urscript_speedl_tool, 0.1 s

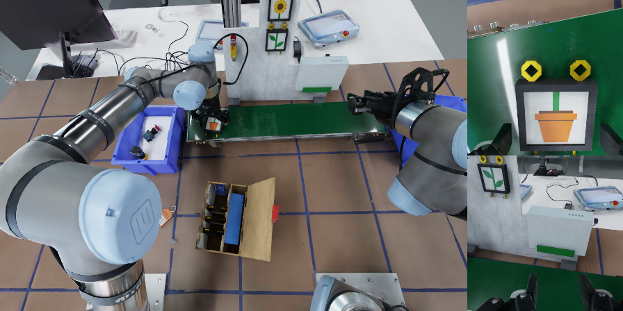R 320 495 398, -16 57 80, 98 0 19, 45. L -126 731 463, -3 99 -17, 99 0 -16, 88. Camera 814, -5 91 41, 100 6 0

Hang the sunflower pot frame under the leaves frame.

speedl(in_tool([0.000, 0.000, 0.000, 0.00, 0.00, 0.00]), a=5) # right
rq_move(123) # right
speedl(in_tool([0.000, 0.000, 0.000, 0.02, 0.02, 0.00]), a=5) # left
rq_move(82) # left
